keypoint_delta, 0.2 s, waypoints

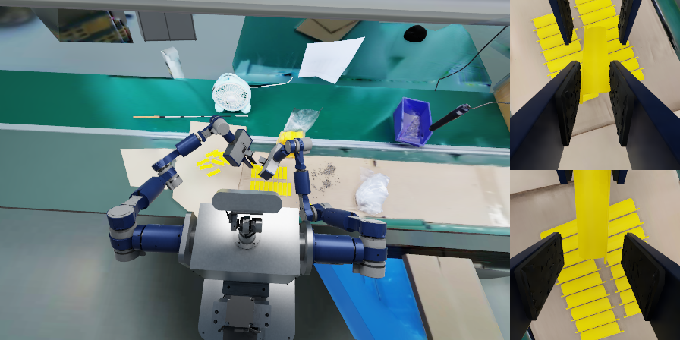R 47 1164 601, -31 94 14, 40 0 92, 44. L -6 1146 624, 49 85 -20, -39 0 -92, 20. Camera 1278, 1 89 46, 100 -1 0

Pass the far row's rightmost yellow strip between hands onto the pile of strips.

R510500495500500500500500500 L489500504504500506500500498
